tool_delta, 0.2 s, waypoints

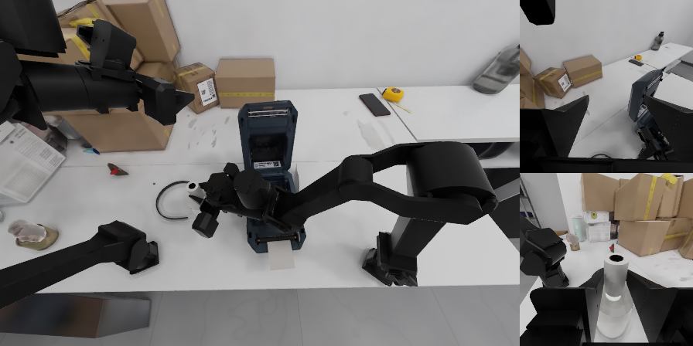R -171 407 232, -93 16 32, 32 0 95, 27. L -174 193 344, 53 43 73, 81 -2 -58, 86. Camera 532, -1 81 58, 100 1 0

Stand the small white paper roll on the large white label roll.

R496500501500500500493 L500500500500500500499
